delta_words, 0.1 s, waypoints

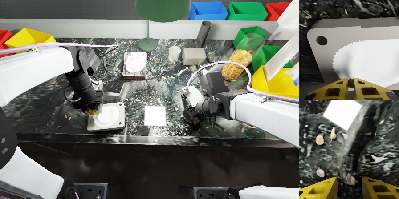R 165 539 239, -19 94 29, 85 1 53, 26. L -208 492 225, 2 98 -21, 100 0 9, 5. Camera 559, -1 87 49, 100 1 0

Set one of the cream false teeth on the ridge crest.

R down 7 away 3 tipaway 0 open 1 L down 10 near 2 ccw 1 close 3
